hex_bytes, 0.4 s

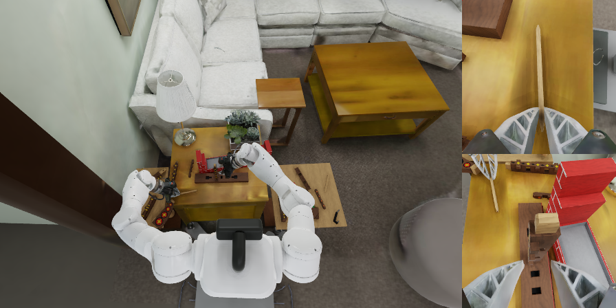R -67 1246 608, -55 83 11, 8 -8 99, 37. L -331 1366 509, 48 87 8, 18 -1 -98, 4. Camera 1389, -1 87 50, 100 1 0

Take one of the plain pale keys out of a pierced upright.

87881E8148E57917B5AB3800800800800800800FFF
